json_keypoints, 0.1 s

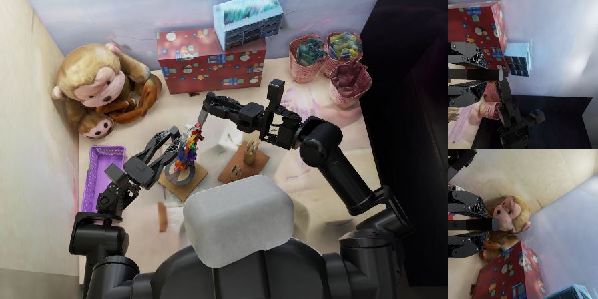R 526 23 299, 56 81 -19, 63 -56 -53, 22. L 420 126 320, 71 -70 -1, -70 -71 -1, 20. Camera 6 15 1266, 35 -2 -93, -10 -99 -2
{"right": {"points": [458.4, -73.2, 322.1, 512.7, 35.3, 310.6, 539.0, 11.7, 288.3]}, "left": {"points": [334.9, 210.0, 321.9, 406.1, 111.4, 320.0, 434.1, 139.6, 320.5]}}

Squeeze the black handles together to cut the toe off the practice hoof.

{"right": {"points": [461.1, -75.3, 317.8, 520.8, 27.9, 301.0, 533.2, 17.0, 289.7]}, "left": {"points": [334.9, 210.0, 321.8, 413.0, 118.4, 319.9, 427.1, 132.6, 320.2]}}
